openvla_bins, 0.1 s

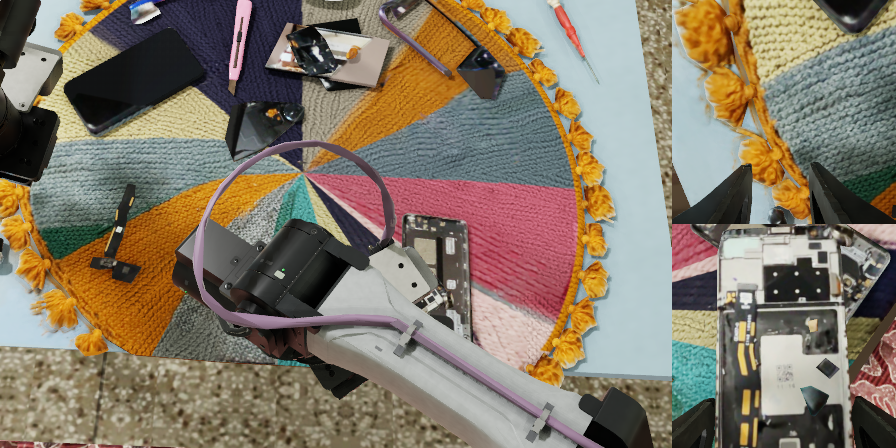R 12 91 835, 26 10 96, 55 80 -23, 70. L -313 -62 858, -10 22 97, 96 26 4, 29. Camera 861, 14 -40 -91

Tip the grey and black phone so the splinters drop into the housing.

128 128 128 128 128 128 167 128 128 128 128 128 128 81
